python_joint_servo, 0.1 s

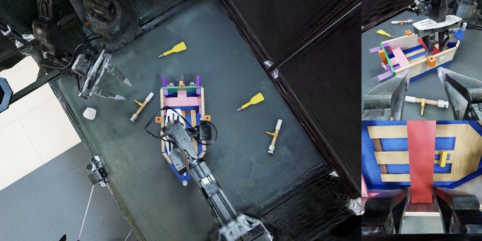R joints 0 22 2 3 62 119, -16 -15 71, -5 5 -100, -50 -87 -2, 34. L joints -55 -9 55 80 76 -136, -69 168 186, 51 -81 -28, -84 -54 4, 38. Camera -4 -55 863, 5 8 -100, 85 -52 0
right.servo_j([-0.002, 0.380, 0.038, 0.057, 1.080, 2.074])
right.gripper.move(0.034)
left.servo_j([-0.952, -0.159, 0.953, 1.390, 1.330, -2.382])
left.gripper.move(0.038)

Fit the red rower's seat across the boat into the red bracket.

right.servo_j([0.011, 0.411, 0.022, 0.025, 1.091, 2.104])
right.gripper.move(0.000)
